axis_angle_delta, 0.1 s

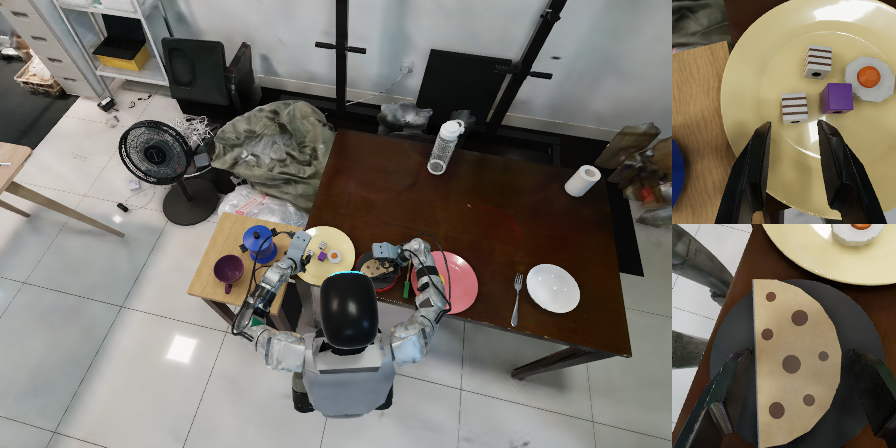R 310 -130 46, 0 68 -73, 100 -1 -1, 72. L 361 109 64, 62 -40 -68, -54 -84 0, 32. Camera -149 32 1163, 49 -3 -87, -6 -100 0

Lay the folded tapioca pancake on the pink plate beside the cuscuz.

right position: -0.2 0.3 -0.3; rotation: -0.33 -0.04 0.94 0.9; gripper: 6.3
left position: 0.0 0.0 0.0; rotation: -0.64 -0.50 -0.59 0.1; gripper: 3.2
